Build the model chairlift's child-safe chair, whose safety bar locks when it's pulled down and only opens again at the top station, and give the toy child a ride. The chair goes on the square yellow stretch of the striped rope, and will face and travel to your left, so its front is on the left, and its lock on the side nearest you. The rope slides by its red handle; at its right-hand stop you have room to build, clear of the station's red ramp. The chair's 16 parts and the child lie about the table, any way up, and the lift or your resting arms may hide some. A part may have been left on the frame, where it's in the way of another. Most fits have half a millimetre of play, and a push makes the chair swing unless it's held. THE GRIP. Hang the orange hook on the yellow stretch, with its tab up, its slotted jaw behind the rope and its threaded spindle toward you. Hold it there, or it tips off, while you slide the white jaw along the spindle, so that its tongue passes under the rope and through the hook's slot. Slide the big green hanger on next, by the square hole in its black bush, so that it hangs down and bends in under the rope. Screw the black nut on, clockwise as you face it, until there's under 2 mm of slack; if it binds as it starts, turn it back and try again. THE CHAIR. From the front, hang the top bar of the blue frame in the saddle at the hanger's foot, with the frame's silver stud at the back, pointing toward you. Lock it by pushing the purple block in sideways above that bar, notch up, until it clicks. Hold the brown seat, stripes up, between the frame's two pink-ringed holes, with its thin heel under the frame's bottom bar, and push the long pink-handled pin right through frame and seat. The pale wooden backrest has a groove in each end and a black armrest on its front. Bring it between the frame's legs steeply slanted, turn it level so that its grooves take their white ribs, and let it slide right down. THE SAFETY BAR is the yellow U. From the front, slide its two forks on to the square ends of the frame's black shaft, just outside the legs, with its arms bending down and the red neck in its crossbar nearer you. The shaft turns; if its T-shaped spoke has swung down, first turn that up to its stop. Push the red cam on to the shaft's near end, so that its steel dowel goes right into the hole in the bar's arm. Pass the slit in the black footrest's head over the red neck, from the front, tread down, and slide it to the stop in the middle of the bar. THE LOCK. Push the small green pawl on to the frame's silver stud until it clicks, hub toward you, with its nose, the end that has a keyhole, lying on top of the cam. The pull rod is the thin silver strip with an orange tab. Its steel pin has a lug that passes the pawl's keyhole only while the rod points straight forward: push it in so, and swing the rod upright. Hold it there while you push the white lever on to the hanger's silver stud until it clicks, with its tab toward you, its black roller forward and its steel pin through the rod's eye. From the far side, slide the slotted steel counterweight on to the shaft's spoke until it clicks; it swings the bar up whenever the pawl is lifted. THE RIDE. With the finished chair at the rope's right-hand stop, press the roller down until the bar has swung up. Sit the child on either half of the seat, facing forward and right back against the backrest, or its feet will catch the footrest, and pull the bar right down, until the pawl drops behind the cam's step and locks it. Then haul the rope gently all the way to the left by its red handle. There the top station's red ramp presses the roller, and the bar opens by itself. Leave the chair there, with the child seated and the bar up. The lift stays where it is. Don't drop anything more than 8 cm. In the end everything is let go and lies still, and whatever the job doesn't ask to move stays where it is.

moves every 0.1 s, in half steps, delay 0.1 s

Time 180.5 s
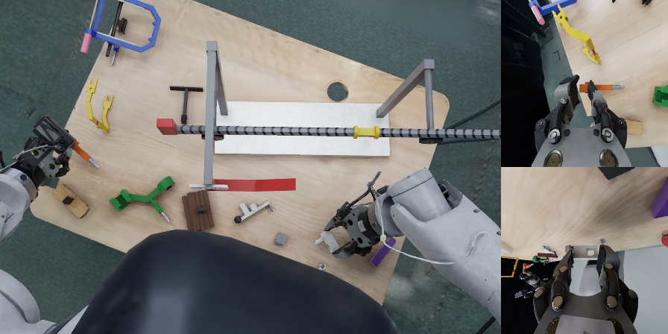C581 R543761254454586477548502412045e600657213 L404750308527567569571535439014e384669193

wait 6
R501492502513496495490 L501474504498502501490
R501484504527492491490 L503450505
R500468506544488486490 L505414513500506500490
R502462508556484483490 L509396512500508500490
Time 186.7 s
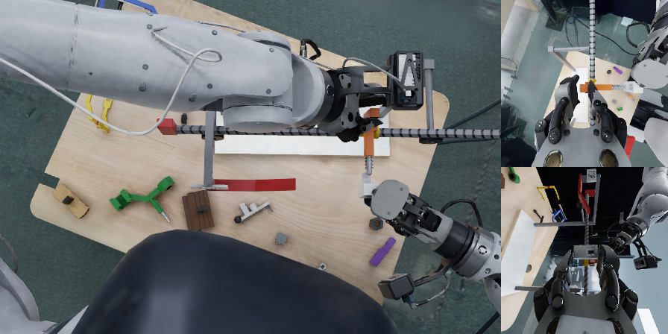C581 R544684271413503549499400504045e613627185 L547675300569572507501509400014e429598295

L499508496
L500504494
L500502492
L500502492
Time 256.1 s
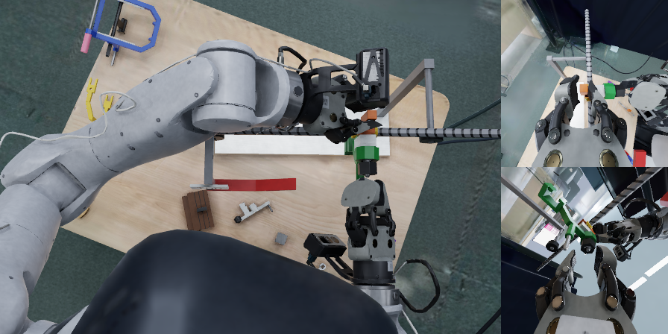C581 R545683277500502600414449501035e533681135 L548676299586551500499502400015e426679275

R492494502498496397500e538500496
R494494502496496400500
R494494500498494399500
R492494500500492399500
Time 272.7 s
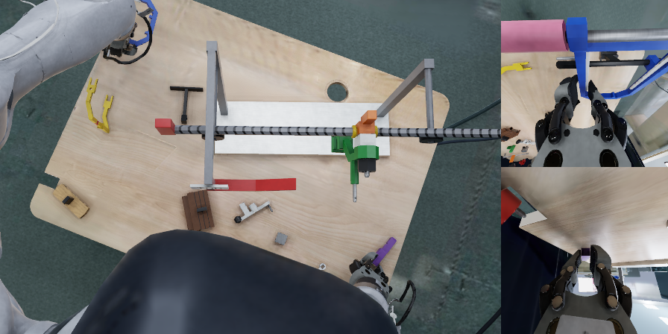C581 R566769242530587538422500562016e519687148 L431756362489598517525486596014e409648293

R502500499500500500486
R499500498500500500486
R502490499
R502480499
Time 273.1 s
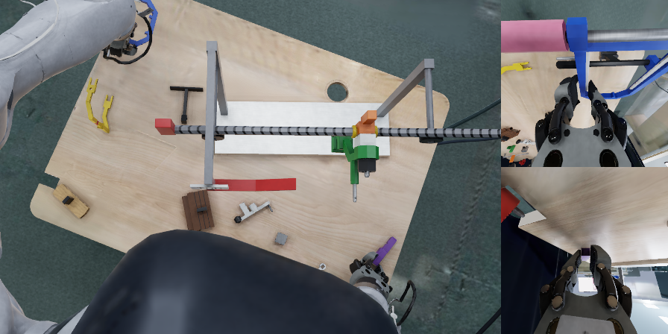C581 R566769242530587538422500562016e519687148 L431756362489598517525486596014e409648293

R502462499
R500450500
R500464500
R500486500
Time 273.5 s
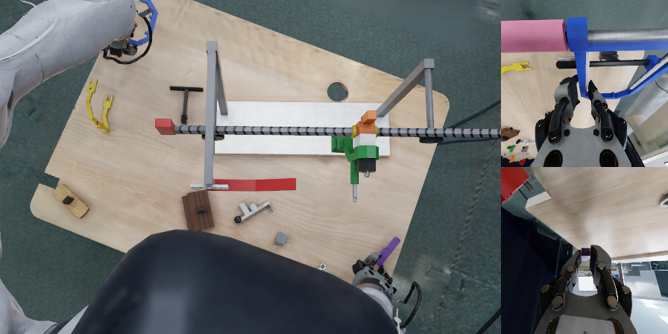C581 R566762242530587539422500562016e518686147 L431756362489598517525486596014e409648293

hold
hold
hold
R511490503493490489490 L511498487498514501490
R520482505485478481490 L521496476498528499490
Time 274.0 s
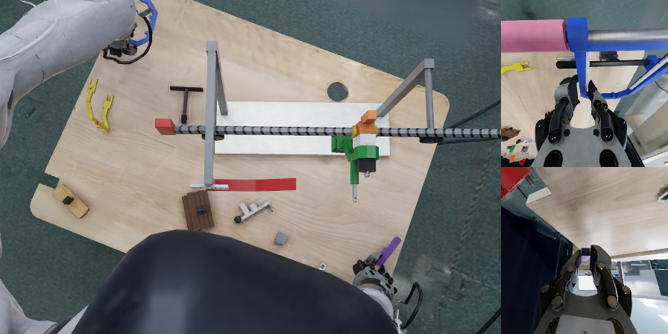C581 R567761241532587537420503560016e520687146 L431755362490598517528486595014e407647292

R533470516479464468490 L533496452495548497490
R543462522475456461490 L540494438495560497490
R546454527471450452490 L545494410489568497490
R549450529471448446490 L546492391484572496490
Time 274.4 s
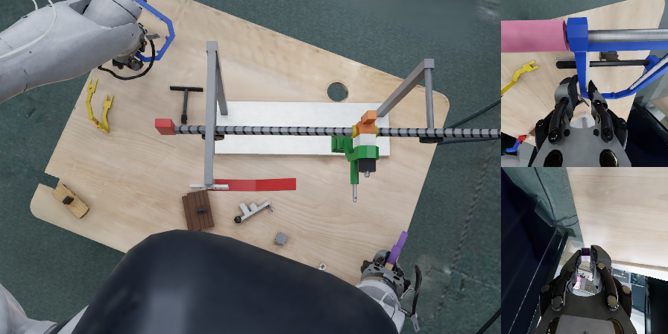C581 R575755243545584531412536532016e531689147 L439754350499599515563489577014e400642292

R545448531473446443490 L538492376480562495490
R543450528472448441490 L533492373478552493490
R540450527474450439490e560498499 L526490371474542494490
R538452525476450438490e559492495 L522488370472536495490
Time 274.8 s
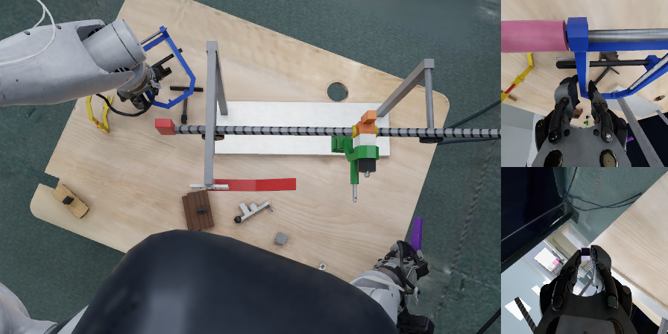C581 R584744249566566536432573491016e545690147 L447752325506600498588495548014e394636290

R531454525477452438490 L524486372471528493490
R529456523477454436490 L529484373470520489490
R518458522478456433490 L552484383466500480490
R514460521478456433490 L573486394462480473490e497510497
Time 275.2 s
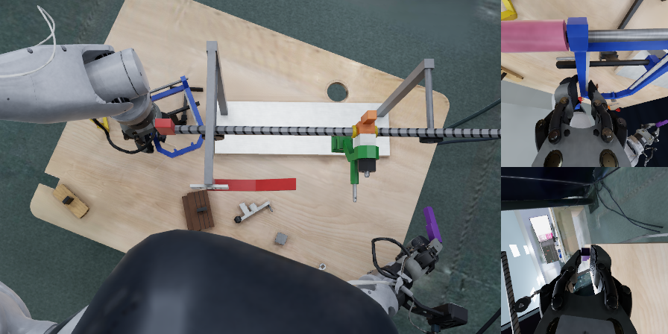C581 R590734254576539552479591464016e557688146 L454749299514596476593496538014e392635289

R505466519478460431490 L591484406460470467490e499522496
R501466518481462428490 L595482411460468467490
R490470517481464428490 L604476423462468465490
R487470514483464426490e536486505 L610470432463470462490
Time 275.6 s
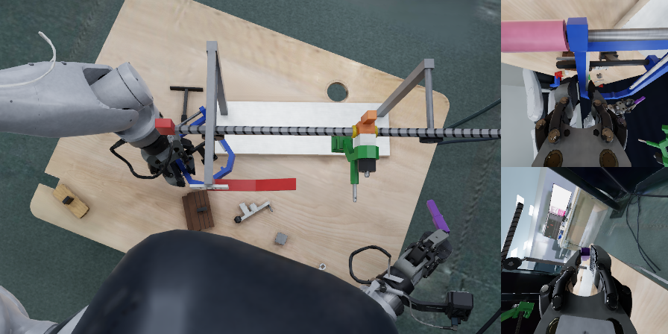C581 R589726257572508569535581453016e568684147 L474745282544579458579488560014e392640288

R481472513485466425490e531488506 L616464445466470457490
R478478510487470425490 L616460455468470457490e508560483
R474476513488470424490 L616454470469470454490e513568480
R473474513490470424490 L619446481470468450490
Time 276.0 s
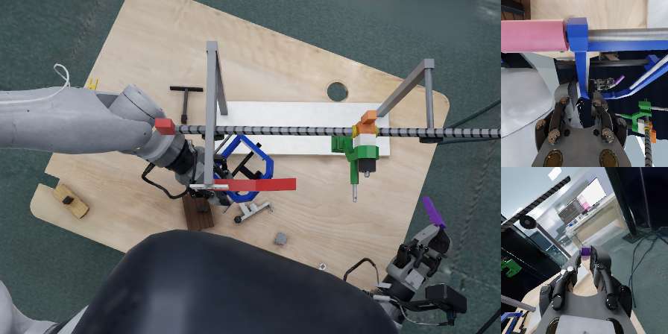C581 R584719260550481584581545462016e575681149 L499735274575550457558481579014e394650286

R470472512496470422490 L612442500468464448490
R466474511501470423490e531486515 L606440511465460447490
R462472512504472422490e525488516 L588446529468456448490
R461472510509474423490 L573448535468456450490e533580454
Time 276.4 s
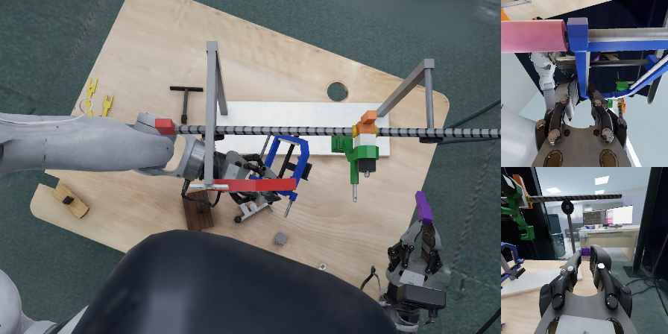C581 R575713263514463592598493482016e583679153 L521722277597509476525484595014e400663281

R457470509516472426490 L555460535473462460490e531572455
R451470509520470427490 L546466533476468465490
R448472507522470428490 L542480520487482481490
R450476507522470428490 L542494503494492493490
